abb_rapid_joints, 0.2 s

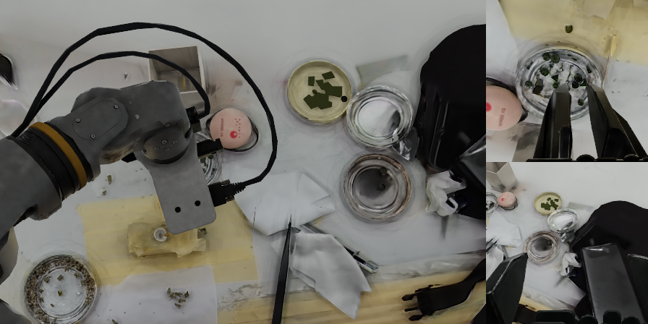R joints 22 -35 -68 -45 18 67 82, 167 -276 188, 75 33 -57, 39 -92 -3, 82. L joints -83 39 -91 17 11 -26 -69, 284 68 37, -1 0 -100, -21 98 0, 13. Camera 97 14 711, 26 -3 -96, -13 -99 0
T_ROB_R: MoveAbsJ [22.1,-35.0,-68.3,-45.0,18.4,66.9,81.6], vmax, fine, tool0;
T_ROB_R: g_MoveTo 81.8;
T_ROB_L: MoveAbsJ [-82.7,39.3,-90.9,16.7,10.7,-26.0,-69.1], vmax, fine, tool0;
T_ROB_L: g_MoveTo 13.2;

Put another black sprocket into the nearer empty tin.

T_ROB_L: MoveAbsJ [-81.8,39.3,-91.4,17.0,12.2,-25.9,-67.9], vmax, fine, tool0;
T_ROB_L: g_MoveTo 12.1;
